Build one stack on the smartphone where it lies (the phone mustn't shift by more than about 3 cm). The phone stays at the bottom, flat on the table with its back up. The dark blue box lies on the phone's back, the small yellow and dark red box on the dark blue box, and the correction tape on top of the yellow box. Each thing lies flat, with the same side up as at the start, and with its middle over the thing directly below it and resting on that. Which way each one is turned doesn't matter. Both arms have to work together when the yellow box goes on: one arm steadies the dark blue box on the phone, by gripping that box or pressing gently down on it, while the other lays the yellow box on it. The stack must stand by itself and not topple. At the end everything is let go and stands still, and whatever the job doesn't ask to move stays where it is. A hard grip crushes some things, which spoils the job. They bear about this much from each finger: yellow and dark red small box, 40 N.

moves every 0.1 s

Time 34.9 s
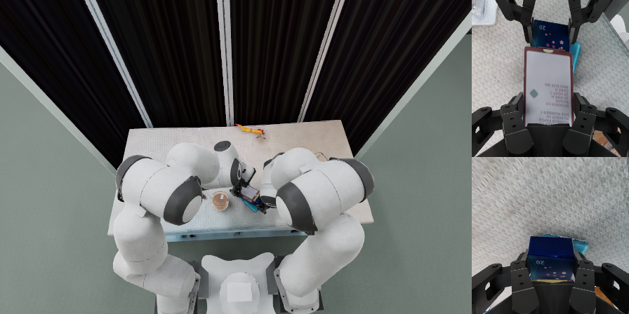C559 R526790351460588525447500415046e547633298 L507784362526595484449500414064e452639304

L500498500500500500527
L500498500500500500516
hold
hold
hold
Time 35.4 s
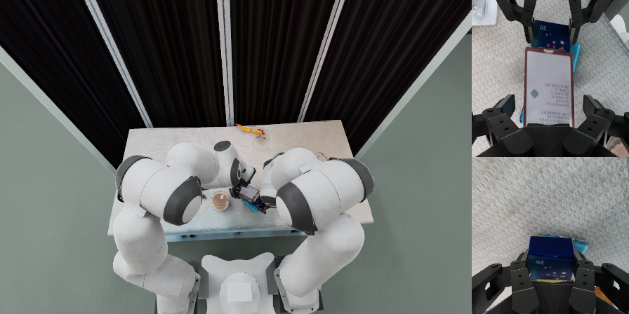C559 R526790351460588525447500415046e547633298 L507784363526595484449500414085e452639304

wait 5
L498496500
L497492501
R500499500500501500539 L493481502
R500499500500501500539 L488472504500500501500
R500499500500501500539 L477465505501500502481
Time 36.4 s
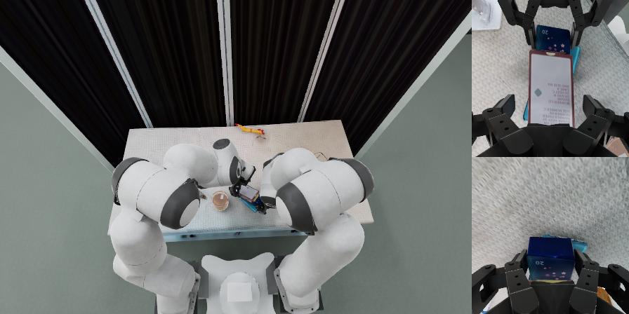C559 R526791350460588524448500415062e547633298 L507779363527595485448501414084e451637301

R500499501500501500529 L467461506501499504481
R501498504500501500516 L467468504501499505484
R501494504 L460475503502499506500
R502491504 L455481502502499507500
R502489503 L455486501502499508500
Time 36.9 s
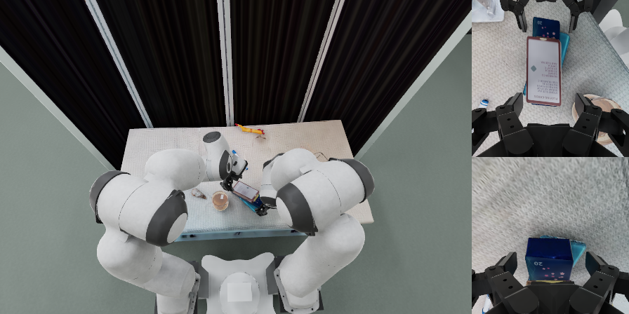C559 R526790350460588525447500415085e547633297 L496768365524596488449502414066e445632290

R504481501 L450490501502498508500
R506474499500498501500 L448492502502498508500
R507470497 L449494502502498508500
R510463497501495501500 L448496502503498508500
R514460497502492501500 L447498502503498508500
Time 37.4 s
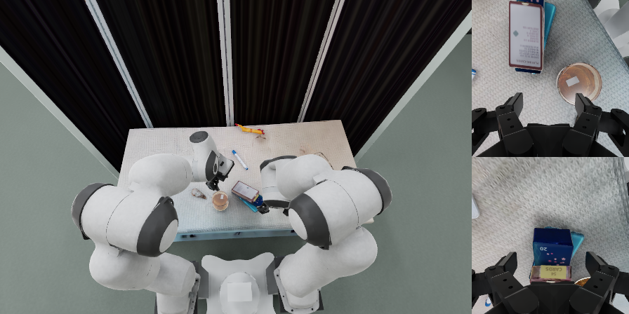C559 R528783350460589522450499414085e554630288 L479766365517598491450501414066e441630284

R515459498502492502500 L449500503503498508500
R519458500503489503500 L449505504504498508500
R524458501503485503500 L449510505504498509500
R523462500502485503500 L454512505504498508500
R525463500502484503500 L457520505504498508500
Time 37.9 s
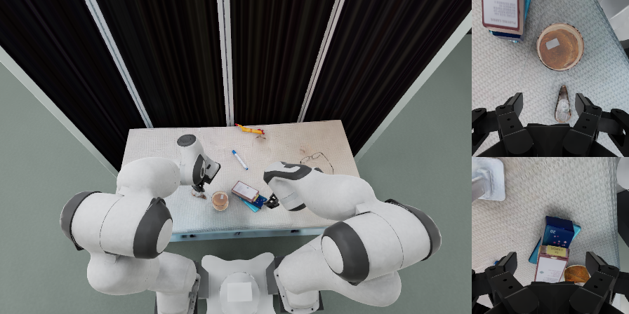C559 R533769352455588515466499406085e567629269 L462768364510599494451500413066e438629281

R526465500502484502500 L461524506505498507500
R525469500501485501500 L465527506504498507500
R520477500500489500500 L474524506503498506500
R517480502500490500500 L479525507502498505500
R516483504499491499500 L483524509501499505500
